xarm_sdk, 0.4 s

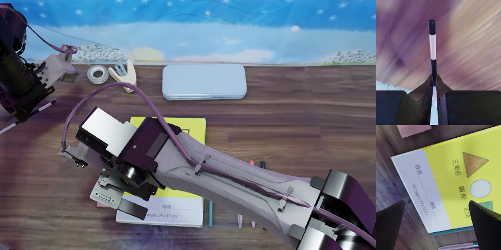R 198 95 73, 6 30 -95, 96 -28 -3, 87. L 345 379 67, -4 -1 -100, -77 -64 3, 4. Camera 38 -1 725, 42 2 -91, 6 -100 0
right.set_servo_cartesian([198.2, 95.3, 72.9, -178.3, -17.4, 73.3])
right.set_gripper_position(848)
left.set_servo_cartesian([345.4, 378.5, 66.9, 178.1, 1.1, -50.2])
left.set_gripper_position(39)

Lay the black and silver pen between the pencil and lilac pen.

right.set_servo_cartesian([218.6, 29.4, 109.0, -179.9, -21.5, 60.2])
right.set_gripper_position(850)
left.set_servo_cartesian([343.3, 342.0, 86.5, 181.6, 0.8, -90.4])
left.set_gripper_position(0)
